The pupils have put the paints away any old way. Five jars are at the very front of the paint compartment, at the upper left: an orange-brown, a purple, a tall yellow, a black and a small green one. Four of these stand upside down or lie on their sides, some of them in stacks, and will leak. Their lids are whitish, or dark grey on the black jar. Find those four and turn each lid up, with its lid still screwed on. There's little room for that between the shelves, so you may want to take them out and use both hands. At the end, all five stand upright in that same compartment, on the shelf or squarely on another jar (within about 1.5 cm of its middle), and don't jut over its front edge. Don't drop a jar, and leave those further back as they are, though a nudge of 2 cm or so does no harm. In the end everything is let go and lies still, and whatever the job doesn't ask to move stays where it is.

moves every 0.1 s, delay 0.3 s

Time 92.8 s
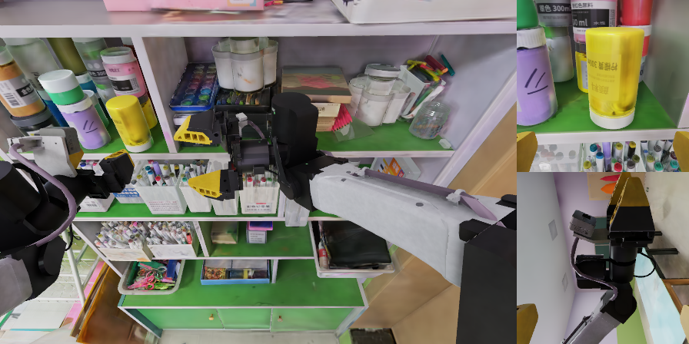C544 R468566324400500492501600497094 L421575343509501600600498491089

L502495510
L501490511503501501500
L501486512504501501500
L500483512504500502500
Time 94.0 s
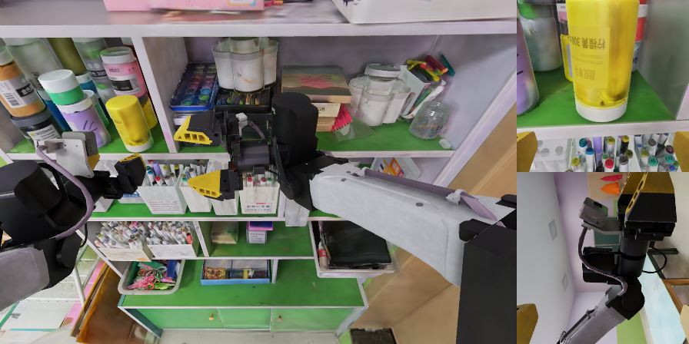C544 R468566324400500492501600497094 L424580348512505599599497488089

L499497501
hold
hold
hold
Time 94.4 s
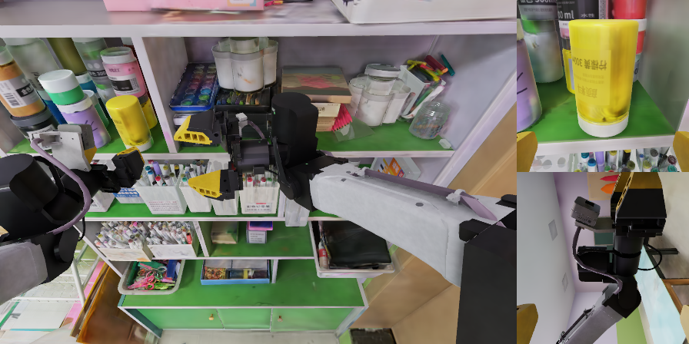C544 R468566324400500492501600497094 L424577349512502599599498488089

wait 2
L500501513
L501501526
L502503535
L503503536
L503501533
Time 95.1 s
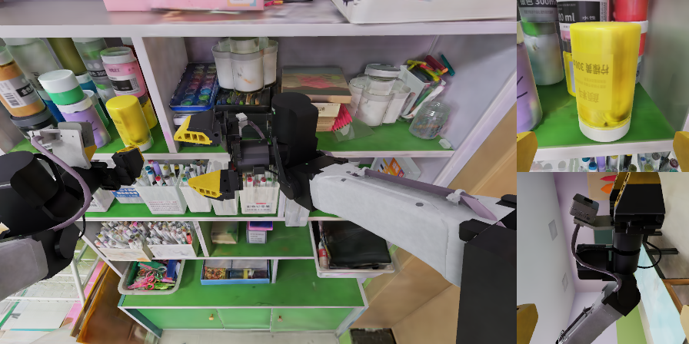C544 R468566324400500492501600497094 L423577353512502599599498488089

L503500530
L503500528
L503501527
L502502517
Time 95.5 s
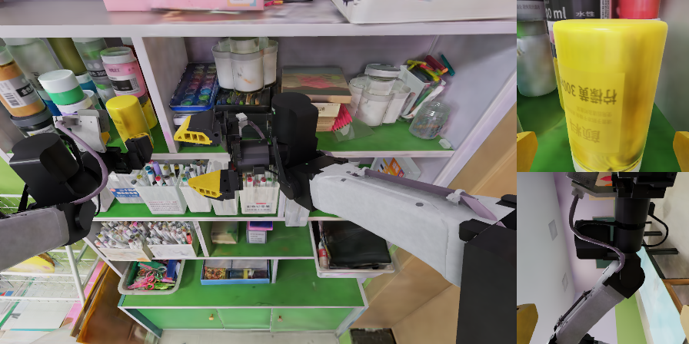C544 R468566324400500492501600497094 L424577363513502599599498487089

L502502508
L501501502500500500463
L502501501500500500463
L502502501499500500482
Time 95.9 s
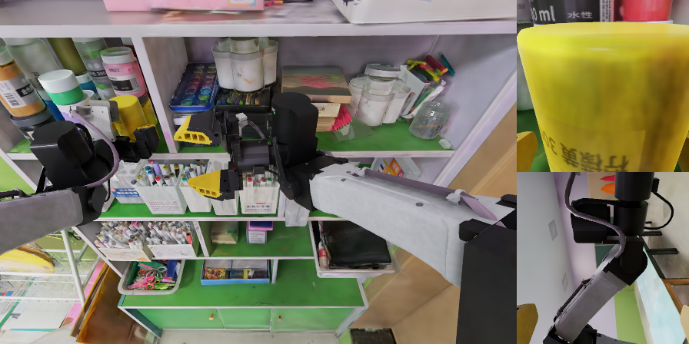C544 R468566324400500492501600497094 L425577371513502599599498487089

L501502501499500500489
L501501500500500500488
L501502500500500500488
L501496500
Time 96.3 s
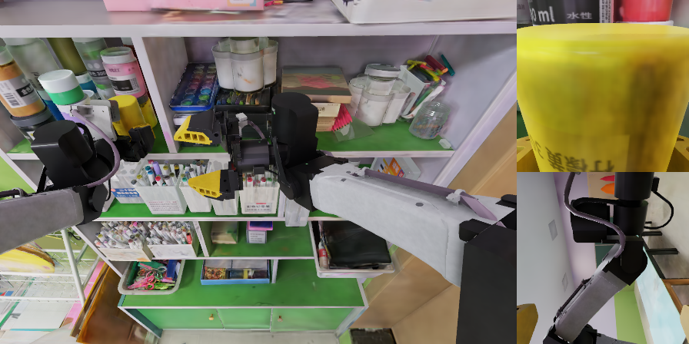C544 R468566324400500492501600497094 L425577371513502599599498487065

L501490500
L501484499
L501478497
L499478481
L498479466503500501490
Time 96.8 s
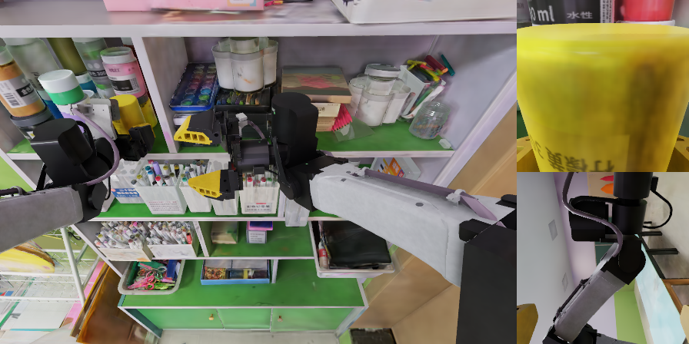C544 R468566324400500492501600497094 L425577372513504599599498488065

L497480452504500501490
L496480446504500501490
L495480457505500501490
L498479457506502505490
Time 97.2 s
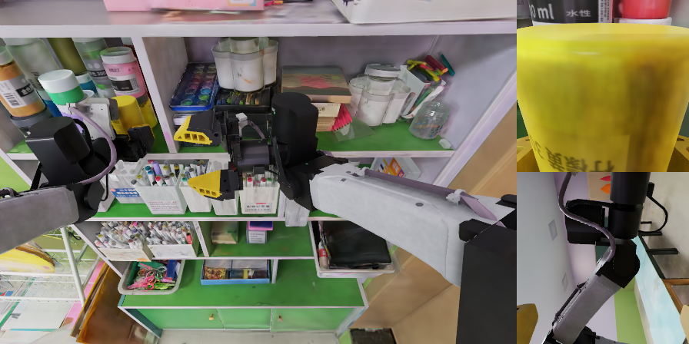C544 R468566324400500492501600497094 L426577368512507599599497488065

L502478453506504508490
L503477456506504509490
L508475463508505515490
L513474467509507521490
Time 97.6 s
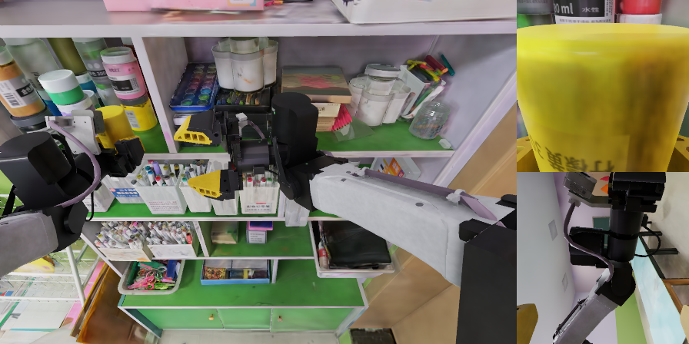C544 R468566324400500492501600497094 L424577356511508599599498490065

L516476466509508526490
L516476465510508529490
L516475465511508530490
L516477466511508530490
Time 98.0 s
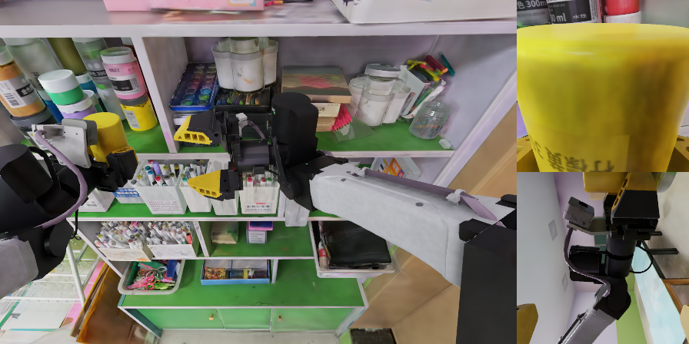C544 R468566324400500492501600497094 L425575347513508599598510486065

R493500500 L515479468510508528490
R487501499 L514481471510507525490
R483501499 L512483474510506522490
R485497500 L509485479508505516490
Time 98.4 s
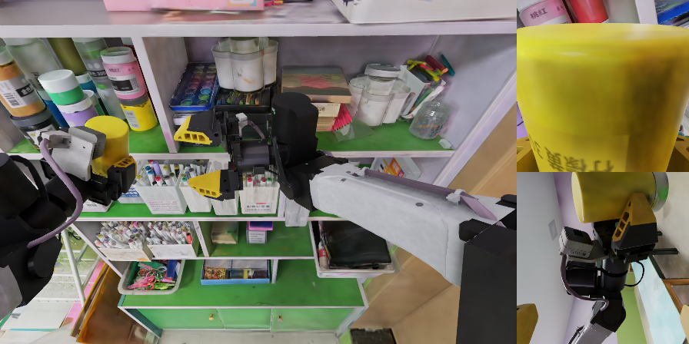C544 R468566324400501492501600497094 L429572339519507598591536480065

R485492498 L507487481507504513490
R486488499504501501500 L506488483507503511490
R486487500504501502500 L506488482507503510490
R485488500504501502500 L506488482506503509490
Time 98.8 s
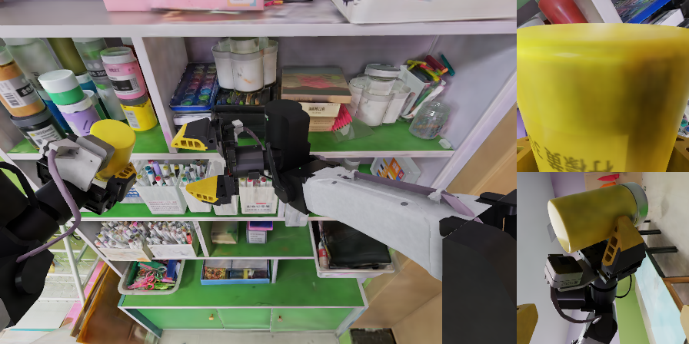C544 R466570324400502492502600494094 L432570334523506597581554478065

R485489500503501502500 L506488482506504509490
R486488500503500501500 L506487483506504509490
R489487499503500502500 L505488485511503529490
R492486499503500502500 L504489487516503550490
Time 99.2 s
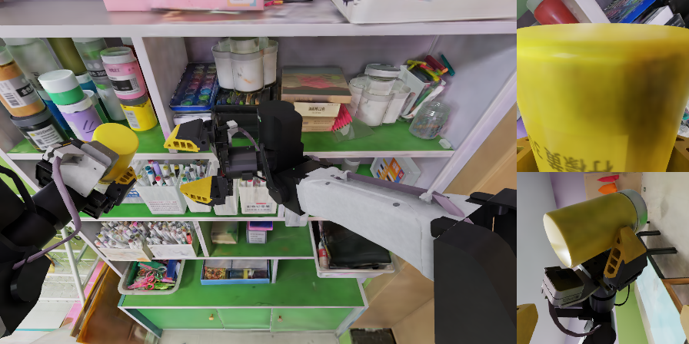C544 R463570324400502492503600495094 L433569332524506597576561478065

R494487499503500502500 L504490489520503566490
R494488499503500502500 L503490489522503575490
R494488499503500502500 L503490489517503556490
R494488499 L503489489513503535490
